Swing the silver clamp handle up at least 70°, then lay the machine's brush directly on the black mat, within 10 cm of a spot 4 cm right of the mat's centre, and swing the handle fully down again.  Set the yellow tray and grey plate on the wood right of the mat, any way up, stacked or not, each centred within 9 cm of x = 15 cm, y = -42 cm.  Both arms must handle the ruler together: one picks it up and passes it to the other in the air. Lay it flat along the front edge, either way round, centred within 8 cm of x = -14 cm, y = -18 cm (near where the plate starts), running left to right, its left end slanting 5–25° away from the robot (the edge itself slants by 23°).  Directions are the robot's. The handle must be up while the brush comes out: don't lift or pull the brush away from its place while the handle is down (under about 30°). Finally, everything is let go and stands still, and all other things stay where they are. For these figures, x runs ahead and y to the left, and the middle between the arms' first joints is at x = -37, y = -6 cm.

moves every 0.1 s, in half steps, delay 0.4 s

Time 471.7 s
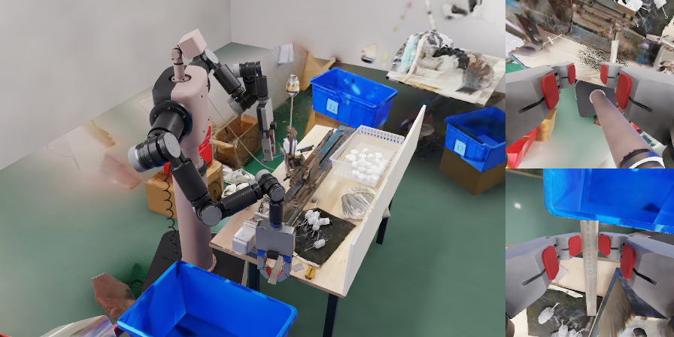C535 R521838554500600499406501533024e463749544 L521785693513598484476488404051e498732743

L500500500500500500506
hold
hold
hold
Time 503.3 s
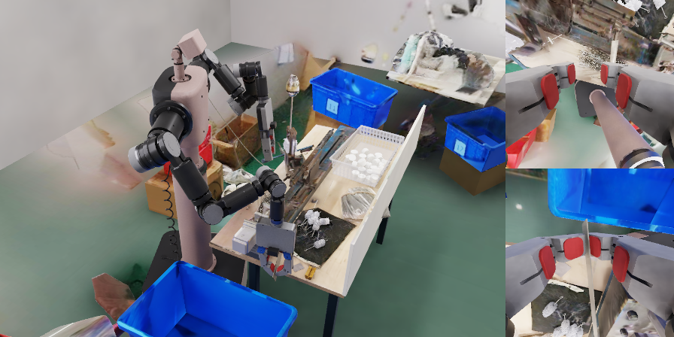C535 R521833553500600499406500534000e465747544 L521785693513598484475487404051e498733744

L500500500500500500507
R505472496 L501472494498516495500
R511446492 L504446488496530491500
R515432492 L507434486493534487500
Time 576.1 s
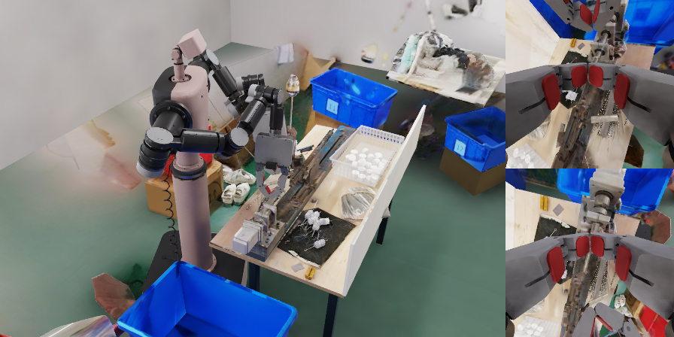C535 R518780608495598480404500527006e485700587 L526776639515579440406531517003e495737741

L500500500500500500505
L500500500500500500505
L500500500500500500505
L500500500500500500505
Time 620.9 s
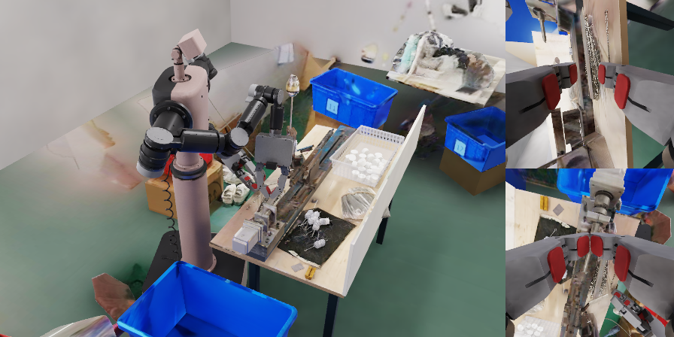C535 R518780608495598480404500527004e485700587 L508823684561538431475593528053e398756783

hold
hold
hold
hold
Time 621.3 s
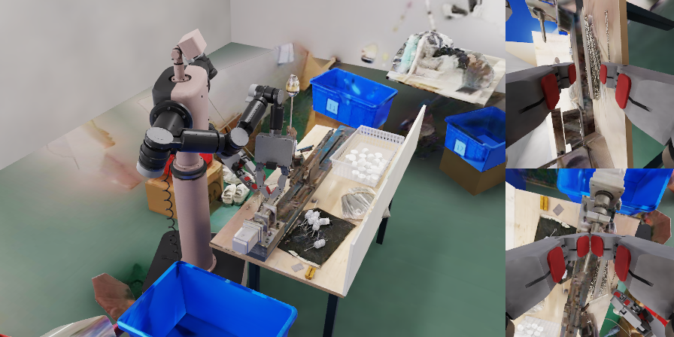C535 R518780608495598480404500527005e485700587 L508823684561538431475593528046e398756783

L500500500500500500506
hold
L500500500500500500505
hold
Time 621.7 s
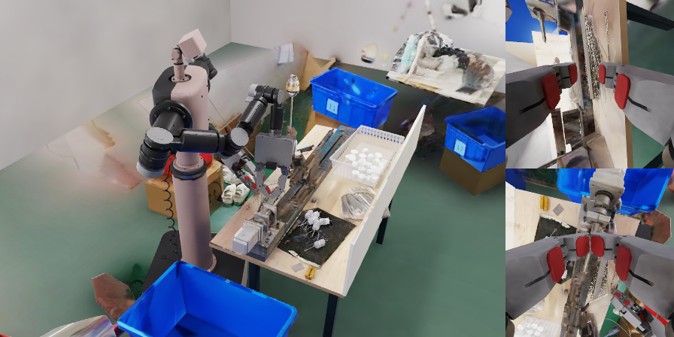C535 R518780608495598480404500527006e485700587 L508823684561538431475593528052e398756783

hold
hold
hold
L500500500500500500507
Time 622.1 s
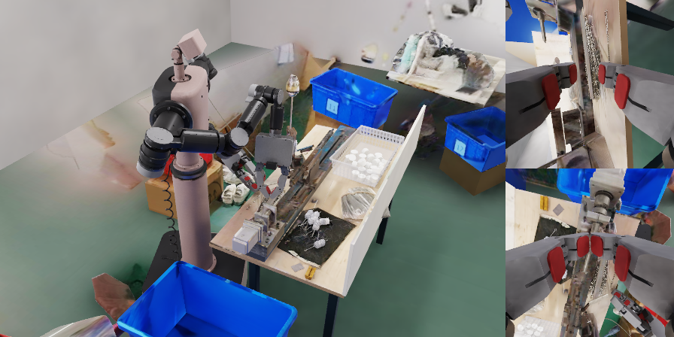C535 R518780608495598480404500527004e485700587 L508823684561538431475593528051e398756783

hold
hold
hold
hold
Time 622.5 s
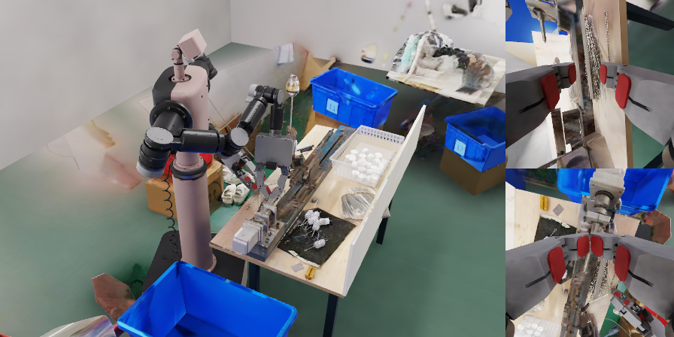C535 R518780608495598480404500527005e485700587 L508823684561538431475593528047e398756783

L500500500500500500506
R497500505504510497500 L512496504501494494500
R493498512506522497505 L522494509504490488500
R493500514505524498500 L522496509504488488500
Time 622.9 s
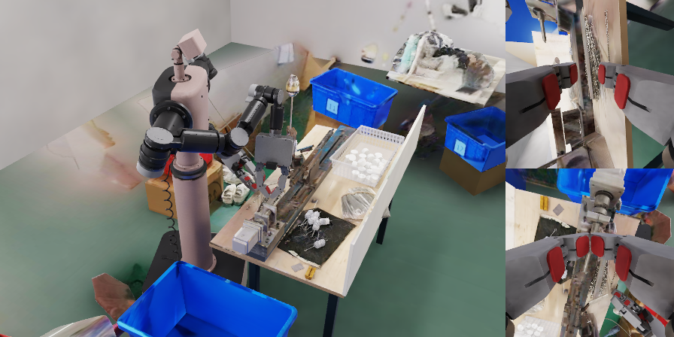C535 R518780608495598480404500527006e486701587 L508823684561538431475593528053e397756782

R493500514505524498507 L522494509503488486500
R493498514506524497505 L524494510503488486506
R493498512506522497500 L524496510502490488500
R492500511505524498500 L524494510502488488500
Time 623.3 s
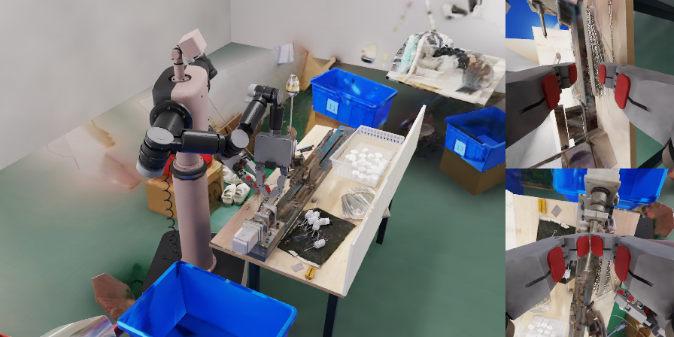C535 R517780609494598483408502539005e486702586 L511822685568534435479594528047e395756777

R491500513505526498505 L524494510505488487500
R493500514504524497505e504502484 L522494509504488488500
R492500516506528497505e504504480 L513498505501494494506
R492498516507534495500 L504500500
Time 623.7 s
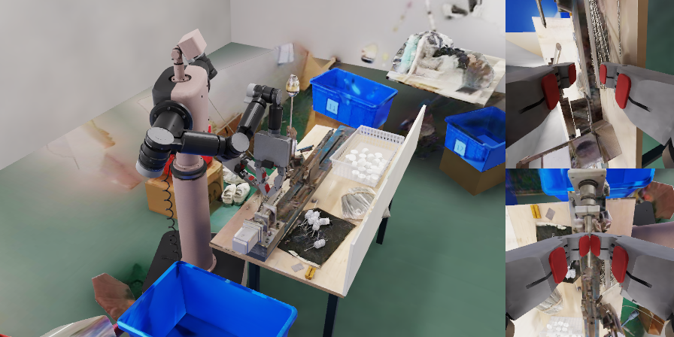C535 R516780612494599488417502556011e486704584 L516820687576528441487595529050e393755769

R488498519509534496506
R489498521509534496500
R489500521508536498506
R486500522508536498500 L500500500500500500505
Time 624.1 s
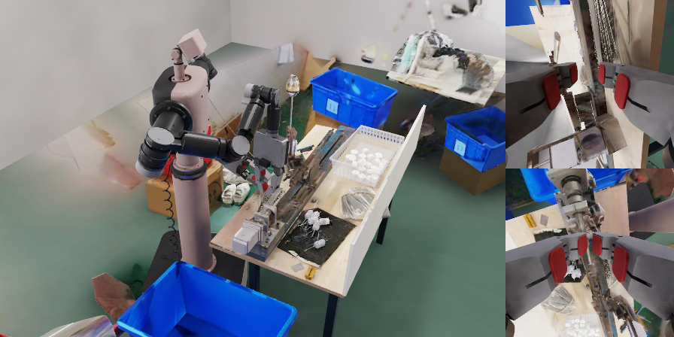C535 R514779616495600494432501573019e487706582 L519820688580525446491595530053e393755763

R487500520509536496505e500518482
R490500519509536496500e501516478 L500500500500500500506
R490502515506534497506
R489504517507534495500
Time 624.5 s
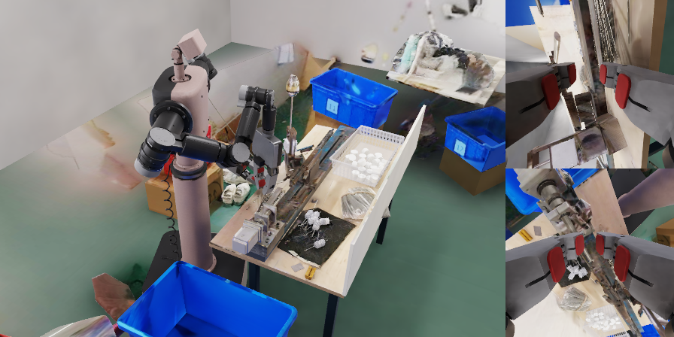C535 R511779620496600502454497589029e486712579 L519820688580525446491595530046e393755763

R491506518509536496506
R491508518509536496500
R490510515508534498500 L500500500500500500505
R491512513507534499500
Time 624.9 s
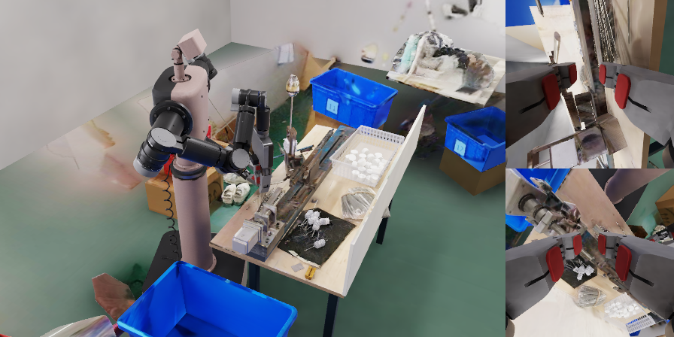C535 R509779624501600508479492598038e486717577 L519820688580525446491595530053e393755763

R492514511508536502500e494522494
R492514511507536504500e494522494
R495516509507536504500
R494520511507536504500 L500500500500500500507
